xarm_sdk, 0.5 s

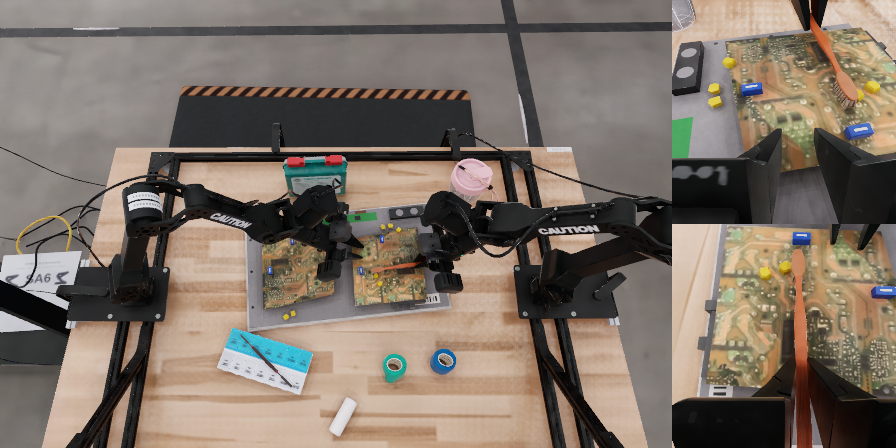R 53 -175 63, -6 54 -84, 99 12 0, 8. L 89 -39 47, -10 -80 -59, -99 12 0, 22. Camera -295 6 1027, 42 1 -91, 0 -100 -1
right.set_servo_cartesian([53.5, -175.0, 62.7, -179.9, -33.0, 96.6])
right.set_gripper_position(82)
left.set_servo_cartesian([89.1, -38.9, 47.3, -179.9, -53.7, -97.2])
left.set_gripper_position(230)

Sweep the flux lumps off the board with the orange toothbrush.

right.set_servo_cartesian([-17.6, -183.8, 62.1, -179.4, -33.3, 96.0])
right.set_gripper_position(0)
left.set_servo_cartesian([88.2, -36.2, 41.3, -180.5, -52.1, -96.4])
